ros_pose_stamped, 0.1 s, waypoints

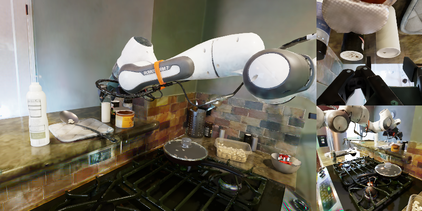R 929 -20 284, 68 -6 -73, 8 100 -1, 53. Camera 225 481 447, 61 -77 -21, -77 -63 8
pose: {position: {x: 0.9285, y: -0.0199, z: 0.2841}, orientation: {x: 0.033, y: 0.929, z: -0.021, w: 0.368}}
gripper: {position: 0.0533}

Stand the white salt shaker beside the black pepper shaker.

pose: {position: {x: 0.8687, y: -0.0131, z: 0.3240}, orientation: {x: 0.033, y: 0.934, z: -0.013, w: 0.356}}
gripper: {position: 0.0877}
